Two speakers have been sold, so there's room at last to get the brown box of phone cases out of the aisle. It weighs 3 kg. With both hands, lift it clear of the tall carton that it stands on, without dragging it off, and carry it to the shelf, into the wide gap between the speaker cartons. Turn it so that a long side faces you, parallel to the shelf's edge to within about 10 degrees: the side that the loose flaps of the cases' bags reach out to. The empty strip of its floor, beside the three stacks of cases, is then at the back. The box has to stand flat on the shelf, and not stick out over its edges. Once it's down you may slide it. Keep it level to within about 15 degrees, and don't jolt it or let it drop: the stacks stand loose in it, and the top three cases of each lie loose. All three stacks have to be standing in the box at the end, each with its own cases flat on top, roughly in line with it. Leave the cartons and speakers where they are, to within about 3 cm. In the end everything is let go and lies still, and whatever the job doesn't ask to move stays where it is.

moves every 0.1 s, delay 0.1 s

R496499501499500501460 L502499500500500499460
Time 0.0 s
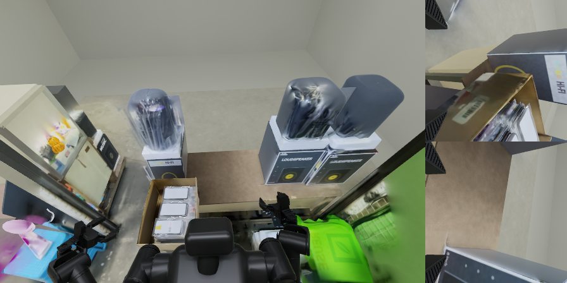C549 R577762371478555581596496528108e573754245 L354770336538558572588501452108e393745237

R493499503497500502460 L503497500500499499460
R484495508495498504460 L507494500499499497460
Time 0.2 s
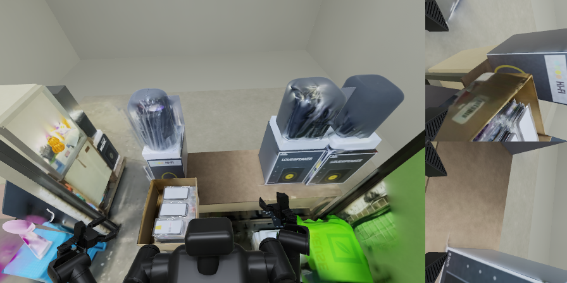C549 R577762371478556580596498528095e574755246 L355769336538558572588500453097e393745237

R477493511494498506460 L510491500498498496460e498494492
R468489514495497507460 L514489500497498496460e499493489
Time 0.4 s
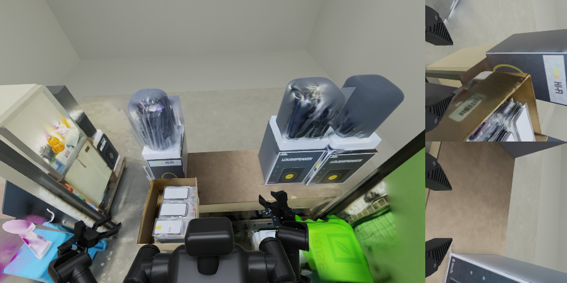C549 R573763372476560576596503528066e576756253 L356768337539557572589497454068e393745236

R478490511496499504465 L509493499498499498468
R478488510494500504479e562474531 L510492499498498497480
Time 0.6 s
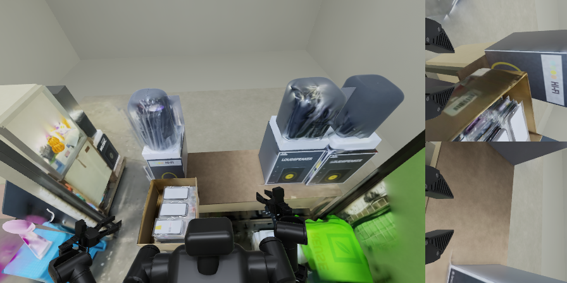C549 R567761374471561574595508530041e578757261 L359766337540558571589494455044e393744235

R484495507493501503491e566470521 L506495499498498498492
R473488508489502506500e569466540 L511492499498498498500
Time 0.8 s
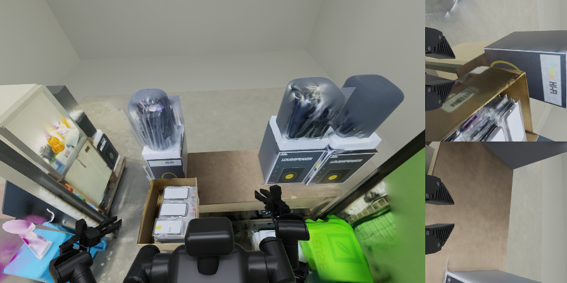C549 R564762376470561573595509531028e580757264 L361765337540558571590491456032e394743234

R459480509486502508500e576457549 L516490498496496496500
R445474510484502510500e581446556 L520488497495495497500e503495490
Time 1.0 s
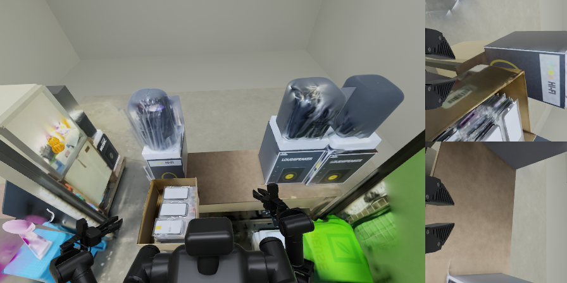C549 R560763378469563571594510531027e586755267 L363763336540558571590488459031e394743233

R437474508480504511500e574443567 L520488496495495498500
R434480505475507510500e559445576 L520491494494495499500
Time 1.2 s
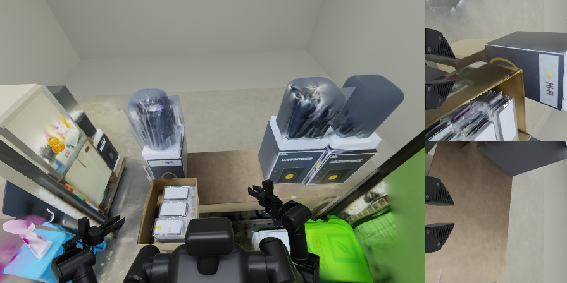C549 R552759382465562571593513534026e593751272 L367761336539560570592484463031e395743231

R435489502472510507500e540451583 L519492495493494500500
R438499500471510502500e520459585 L520492494493494501500
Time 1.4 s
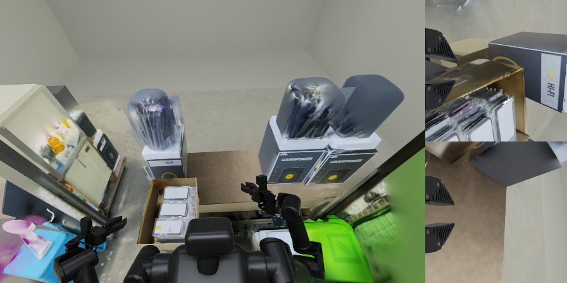C549 R540753384462562568592521533026e599745282 L371759335536563569593481468031e395742230

R441506499473509498500e499468582 L520493493493494502500
R442506501481506494500e480479574 L519495493493494503500
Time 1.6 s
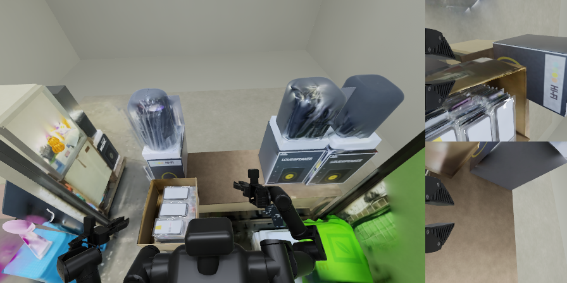C549 R529753384465572560594528522026e601740296 L375758334533567567594480474031e396742229

R443498506490502494500 L518495493493494504500
R444494506493501495500 L517496493492495505500
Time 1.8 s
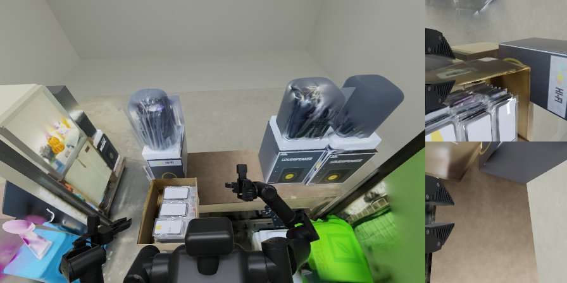C549 R518754384472581552596525514026e596736310 L379758332528571564596480480031e395741229

R445494507494502495500e481459556 L517496493492495505500
R450495506495502493500 L516497493493495506500
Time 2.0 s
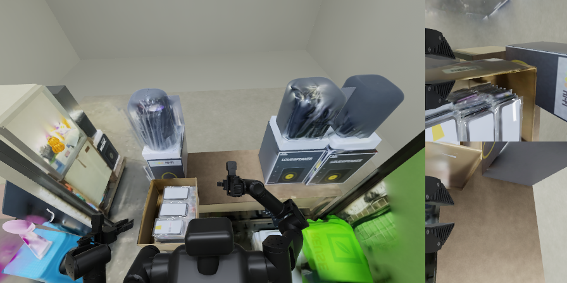C549 R507753385475584548597523511026e589732321 L383757331524575561597482484031e393740229

R453495506495502491500 L511498488490491508500e465440482
R453496505494501491500e461441548 L514496486488490509500e463433485
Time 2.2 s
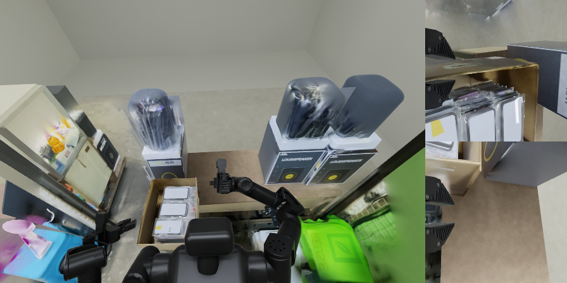C549 R496753385480588544598519508026e584721332 L385758331522577560598483486031e390735227

R455496507494501490500 L520494482487490510500e464417481
R460497507494501491500 L522491481487490511500e467407480
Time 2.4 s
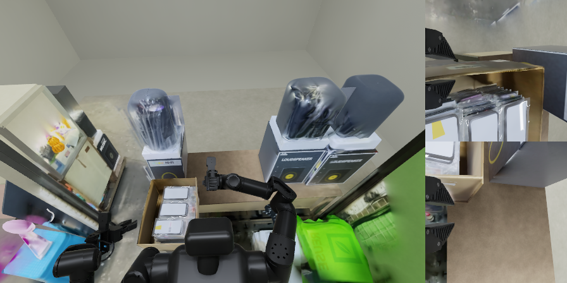C549 R487753385486591539599513506026e575710340 L386759331517580557598486489031e387728225

R461498504494501492500 L521491480486489511500e470405485
R469499504494501493500e456468513 L517494481486489510500e476415493
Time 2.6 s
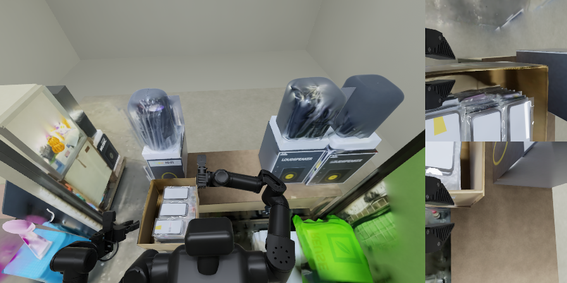C549 R478752386491594534600508505026e564703345 L389758329511583554599491493031e383718222

R474498504495501494500e461473508 L513499483487491508500e481432501
R485498505497501496500 L508503487491495505500e489458504
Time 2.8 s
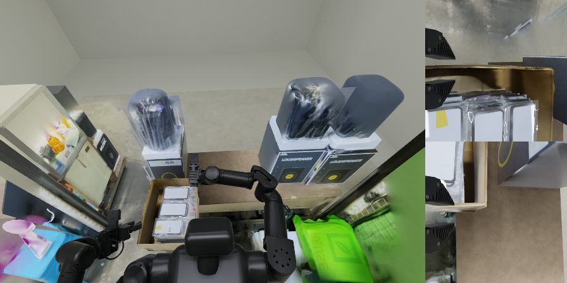C549 R472752386496595530600503504026e556697347 L393756327503588548600496500031e379705220

R489499502498500498500 L503503493495499503500
R496501501 L501501497
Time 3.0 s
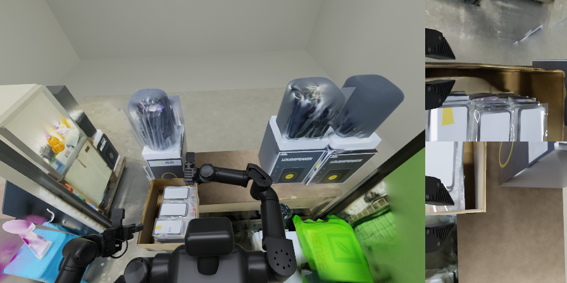C549 R469752386498596528600501503026e551694348 L394757325499590543600499503031e377697221

Re498490501 L501500499
Re500490501
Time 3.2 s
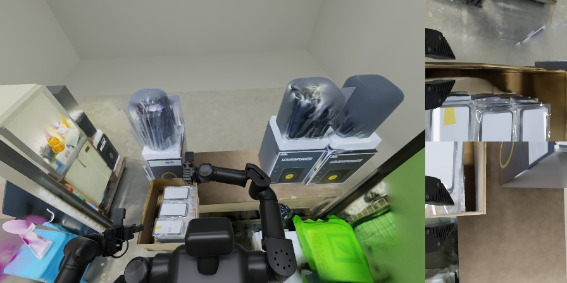C549 R468752386498596527600501503026e549694348 L394757324499591542600500503031e377695221

R502499502
hold
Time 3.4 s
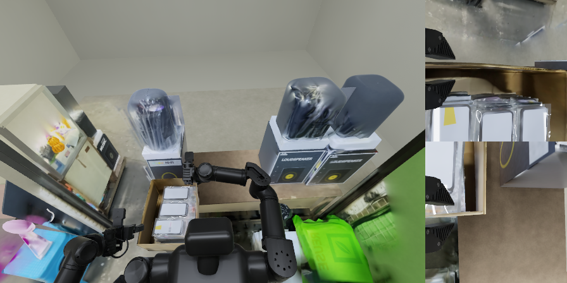C549 R468752386499596527600500503026e550692348 L394757324499591542600500503031e377695221

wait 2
R500505500500499500500 L498505500
R500509500500498500500 L496510500
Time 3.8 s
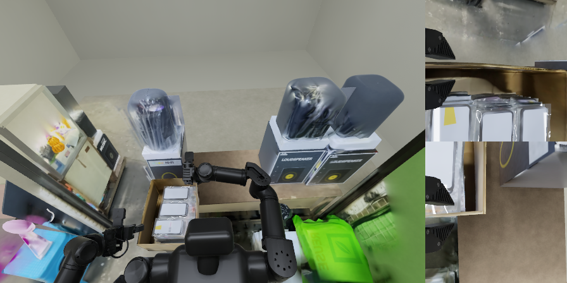C549 R468752386499596527600501503026e550692348 L394757324499591542600500503031e377696221

R501519499500496500500e503494500 L496520500500499498500
R501527499500495500500e504494500 L495528500500499497500
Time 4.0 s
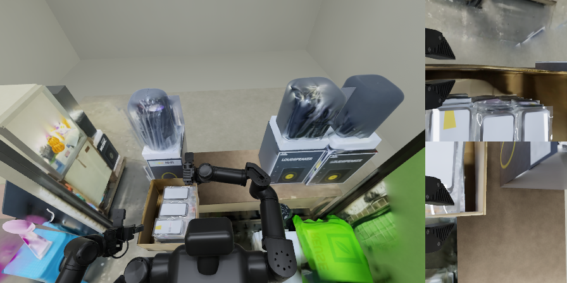C549 R467755386497596527600501506026e550692348 L393760324498591542600500503031e377697220

R504530501501497499500 L498533500
R503532501 L501535499
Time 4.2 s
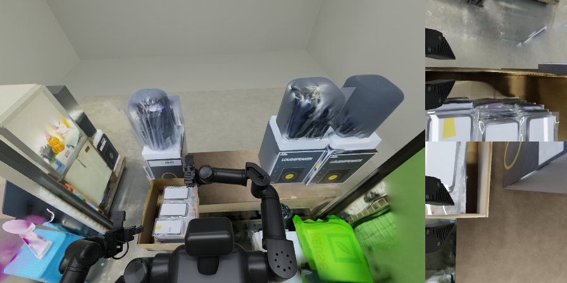C549 R467759386496596527600502508026e551691348 L391765324499591543600499504031e378700220

R502534499 L503535499
R501534499e496508499 L504533500
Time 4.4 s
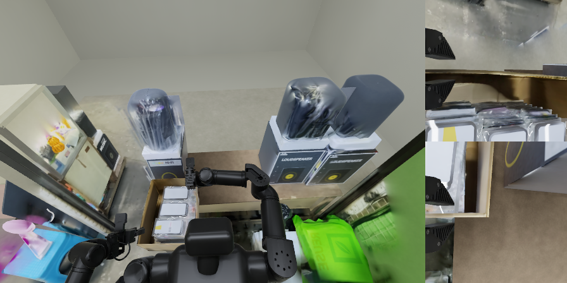C549 R468767387496596528600501509026e551694348 L390774324499591542600499504031e380705219

R500530498e495506499 L504529500
R502525499 L504525499
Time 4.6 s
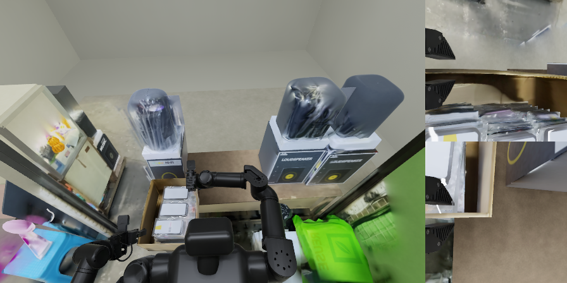C549 R468773386496596528600502509026e550695348 L391780324499591542600499504031e381708219

R501517500 L503518499
R501512499 L502512500
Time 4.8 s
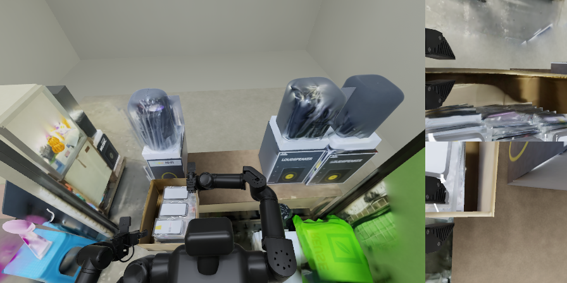C549 R468777387496596528600501509026e550697347 L391785324500591542600498504031e382709219

R500505499500500500473 L501505500500500500469
R500502499500500500473 L501500500500500500469
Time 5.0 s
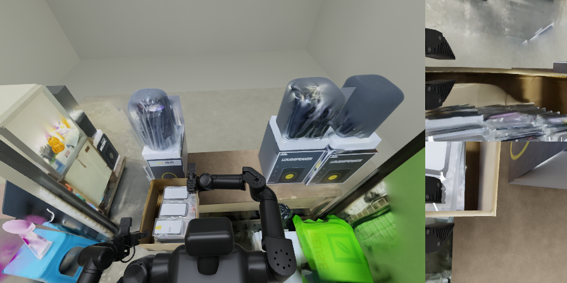C549 R468779387496596528600501509022e549698347 L391787324500591542600498504026e382710219

R499500499500499500483 L500499501500500500479
R500500500500500500500 L500500500500500500504
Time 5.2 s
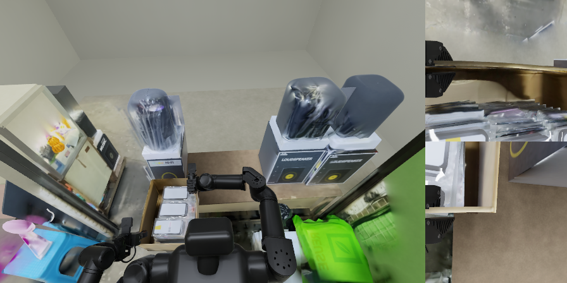C549 R469779387497596528600500509008e550698347 L393787324501591542600497503007e382710219

R500500500500500500504
hold
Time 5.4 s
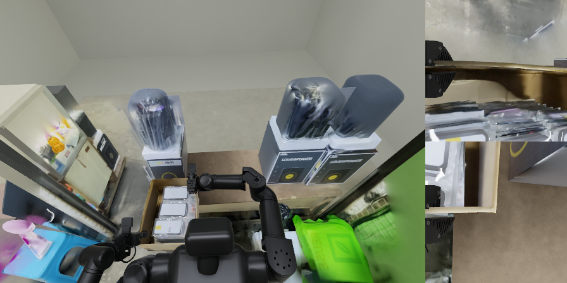C549 R469779387498596528600500508008e550698347 L393787324501591542600497503008e382710219

hold
hold
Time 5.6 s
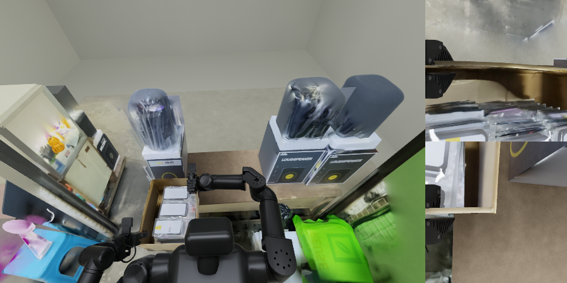C549 R469779387497596528600500508010e550698347 L393787324501591542600497503009e382710219

hold
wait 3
R500500500500502500488 L499500500500500501490
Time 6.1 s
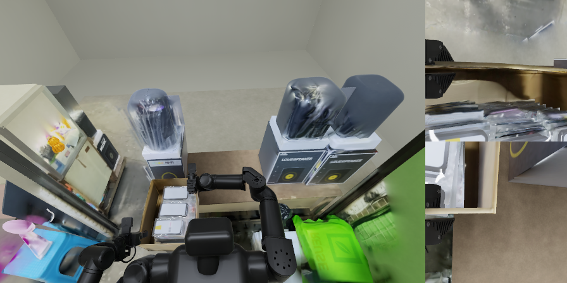C549 R469779387497596528600500509011e550698347 L393787324501591542600497503009e382710219

R501501500499504500488 L500501500500499502490
R500501499499503500493 L499501500500499502494
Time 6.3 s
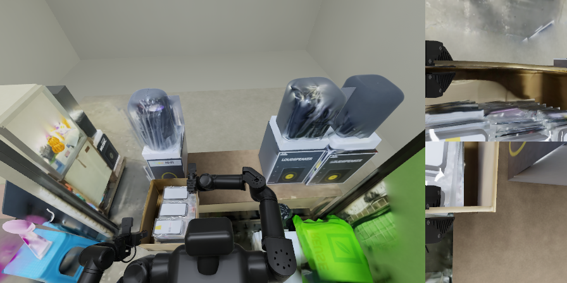C549 R469779387498596528600500507008e549698347 L393787324500591542600498503007e382710219

R500500499500502500493 L500500500500500500494
R500499499500501500493 L499499500500500500494
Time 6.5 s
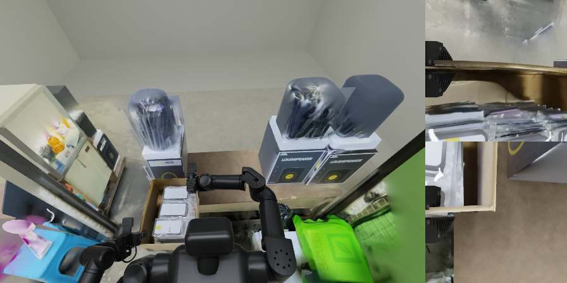C549 R469779387499596528600500505007e549698347 L393787324500591542600499504006e382710219

R500498499 L499497500
R499494499 L499494500
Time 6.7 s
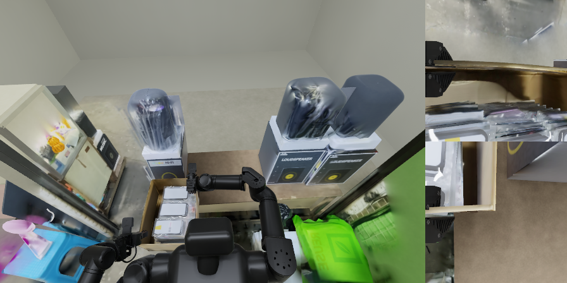C549 R469779387499596528600500505007e549698347 L393787324500591542600499504006e382710219

R500491500e501490501 L499492501
R500487502e501487502 L499488503
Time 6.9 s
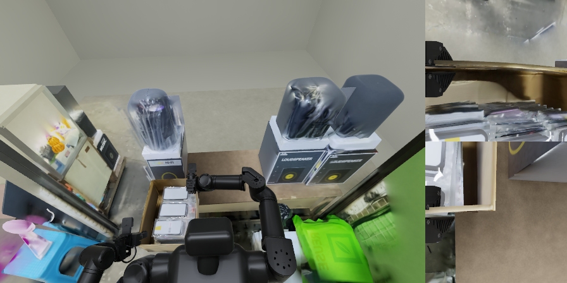C549 R469779386499596527600500505007e549697347 L393786323500591541600499504006e382710219

R500482504 L499484505
R499478506 L498481507
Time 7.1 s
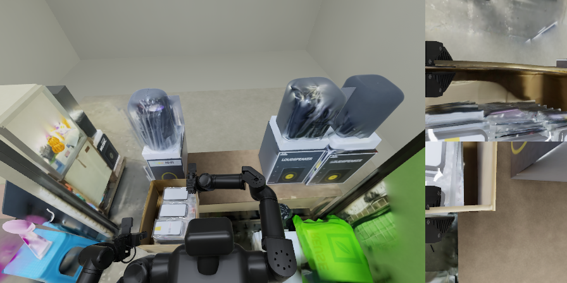C549 R469778385499597526600500505007e549695348 L393785322500592540600498504006e382709219

R499477506 L499480507
R499478506 L499481507
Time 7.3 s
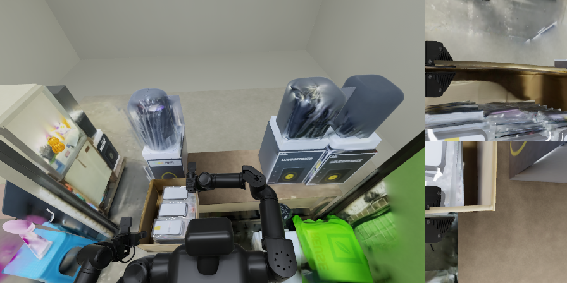C549 R469775385499597526600500505007e549694348 L393782322500592540600498504006e381708219

R499480505 L499482507
R499483505 L499485506
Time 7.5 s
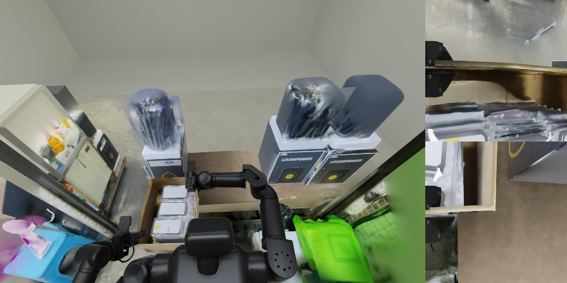C549 R469772385499596526600500505007e550693348 L393779322500592540600498504006e381707219

R499486505 L499488506
R500489505 L499492506
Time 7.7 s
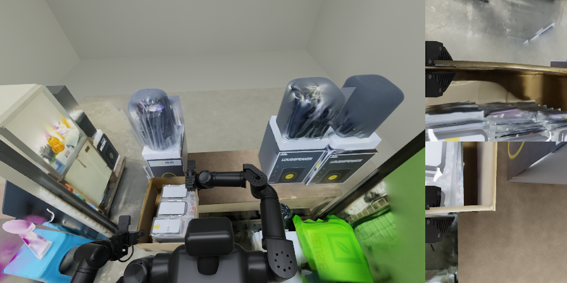C549 R469771385499596526600500505007e550692348 L393777322500591540600498504006e380706219

R500491505e501492500 L500494506
R500492504e501492500 L500494506
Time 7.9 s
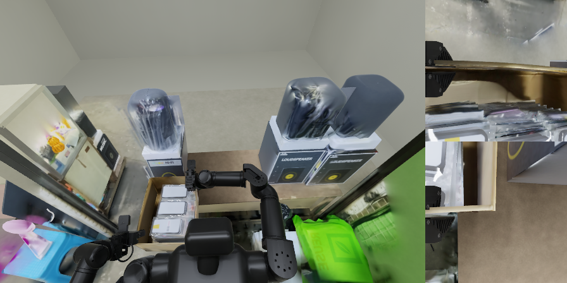C549 R469770385499596526600500505007e550691348 L393777322500591540600498504006e380706219

R500492505 L499494506
R499493505 L499495506
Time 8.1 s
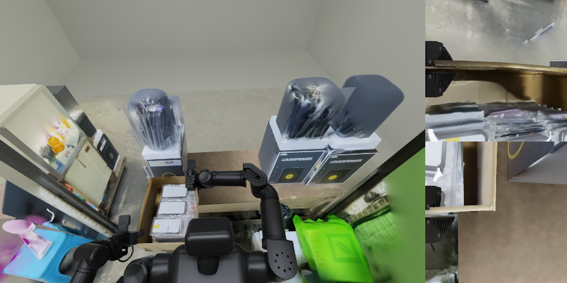C549 R469770385499596526600500505007e550690348 L393777322500591540600498504006e380706219

R499493504 L499495506
R499494504 L499496505
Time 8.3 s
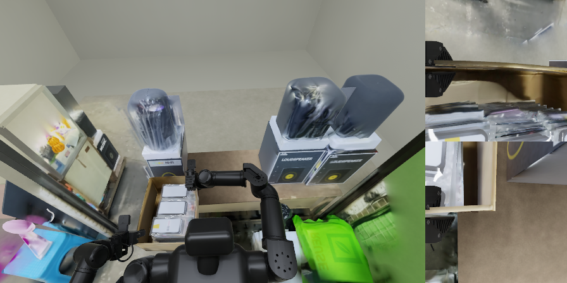C549 R469770386499596527600500505007e550690348 L393776323500591541600499504006e380706219

R499496503 L499497504
R500498501 L500498502
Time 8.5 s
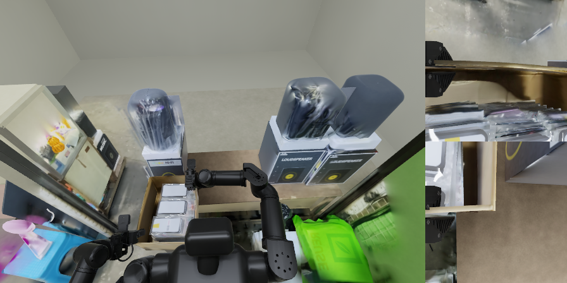C549 R469769386499596527600500505007e550690348 L393776323500591541600499504006e380706219

L500499502
hold
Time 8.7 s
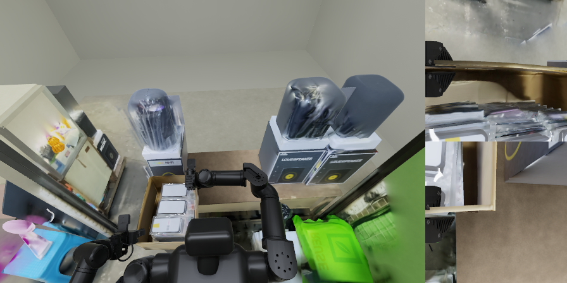C549 R469768386499596527600500505007e550690348 L393776323500591542600499504006e380706219

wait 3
R502500500 L502500500
R504500499 L504500500
